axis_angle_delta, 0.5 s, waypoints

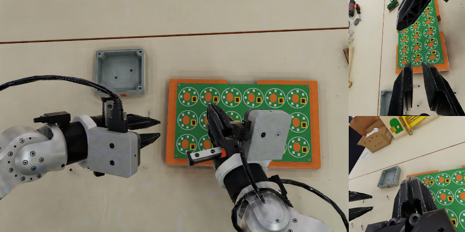R 326 -13 107, 88 34 -34, 27 -93 -24, 1. L 301 69 108, 28 -77 -58, -87 5 -49, 14. Camera 163 -12 690, 26 9 -96, 1 -100 -8

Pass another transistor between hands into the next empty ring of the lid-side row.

right position: 3.2 -3.3 -3.5; rotation: -0.55 0.65 -0.52 21.9; gripper: 0.0
left position: -2.7 2.2 -4.4; rotation: 0.83 0.54 -0.17 25.5; gripper: 1.4
